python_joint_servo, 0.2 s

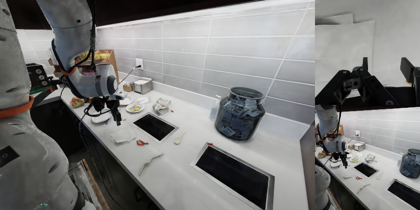R joints 17 10 26 -145 -11 154 62, 324 327 60, 0 0 -100, 16 99 0, 55. Camera 97 -288 515, 59 64 -49, 72 -69 -2
arm.servo_j([0.302, 0.174, 0.458, -2.527, -0.201, 2.690, 1.077])
arm.gripper.move(0.055)

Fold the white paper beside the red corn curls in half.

arm.servo_j([0.301, 0.198, 0.432, -2.564, -0.243, 2.749, 1.103])
arm.gripper.move(0.027)
